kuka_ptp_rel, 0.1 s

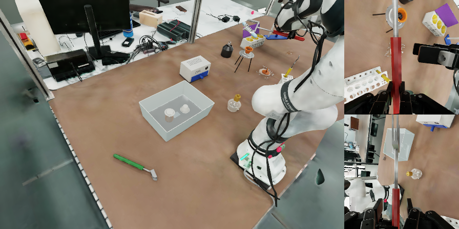R joints -9 -1 54 -121 71 131 -18, 341 29 391, -17 81 -56, 24 -52 -82, 46. L joints -58 -21 -3 -143 -22 155 -65, 268 38 374, 18 -56 -81, 32 -74 59, 16. Camera -57 1133 788, 48 -45 -76, -62 -78 7

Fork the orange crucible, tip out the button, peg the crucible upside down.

R: PTP_REL {A1 0.37, A2 0.81, A3 0.11, A4 0.23, A5 -0.14, A6 0.67, A7 0.01}
R: GRIP(46.1)
L: GRIP(0.0)
